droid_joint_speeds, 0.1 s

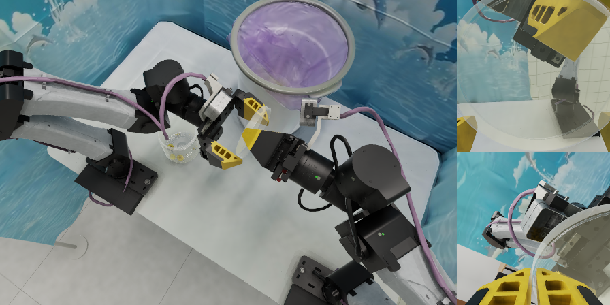R joints 58 48 39 8 -27 58, 103 -3 346, 8 100 -1, 52 -5 -85, 3. L joints -44 64 22 49 49 -6, 131 5 272, -7 -99 8, -100 7 1, 93. Camera -99 -69 758, 35 18 -92, 49 -87 1

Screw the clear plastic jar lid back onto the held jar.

[0.03, -0.02, -0.01, 0.11, 0.06, -0.01, 0.99, 0.00, 0.00, 0.00, -0.01, 0.00, 0.00, 0.07]
